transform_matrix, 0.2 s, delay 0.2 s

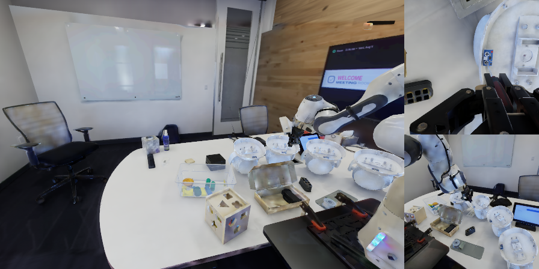R 597 -199 251, 38 -17 -91, 82 -39 41, 14. Camera -150 634 655, 89 -29 -35, -29 -96 3
matrix: 0.425 0.824 0.375 0.597 0.905 -0.389 -0.171 -0.199 0.005 0.412 -0.911 0.251; gripper: 0.014

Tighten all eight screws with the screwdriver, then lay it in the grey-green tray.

matrix: 0.388 0.845 0.368 0.593 0.922 -0.346 -0.175 -0.196 -0.021 0.407 -0.913 0.267; gripper: 0.000
